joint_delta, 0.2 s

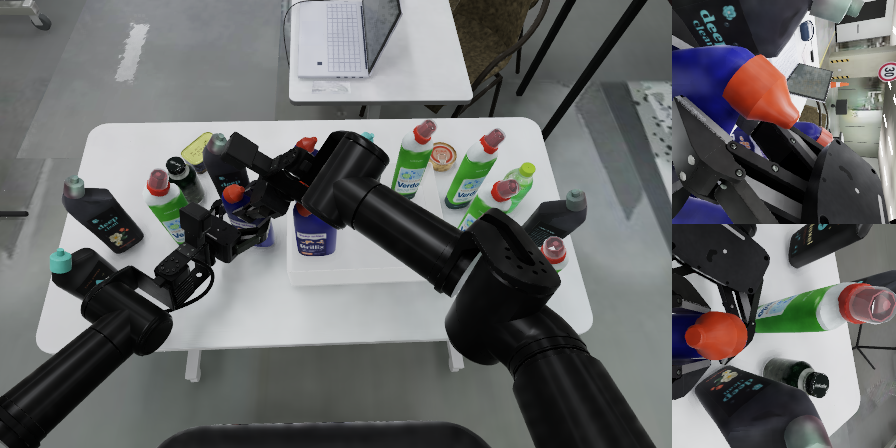R joints -64 -1 75 -50 -35 33 36, 564 147 155, 16 66 -73, 97 -23 0, 39. L joints -22 40 -51 -80 45 -5 -1, 573 140 117, 80 -53 -27, -55 -83 0, 85. Camera 146 -7 851, 47 -3 -88, -2 -100 2

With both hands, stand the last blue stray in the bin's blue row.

R492490490473496525499461 L497518503466511523513459
